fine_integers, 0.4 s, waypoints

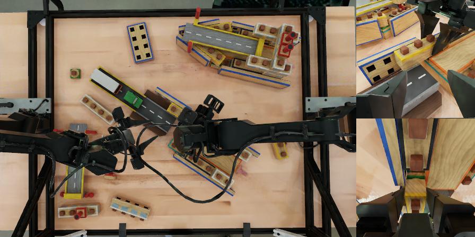R 7 -41 65, 21 32 -92, -84 54 0, 33. L -20 79 113, 33 -85 -41, -93 -36 0, 42. Camera -3 -2 851, 2 0 -100, -1 -100 0
668,-4104,6484,-13262,24405,2637,3263,-2020,7939,11284,18370,-12565,11795,4209

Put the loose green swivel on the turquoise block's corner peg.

35,-5961,9988,-13442,24313,2837,5383,8041,10860,12704,22280,-12647,10918,4188
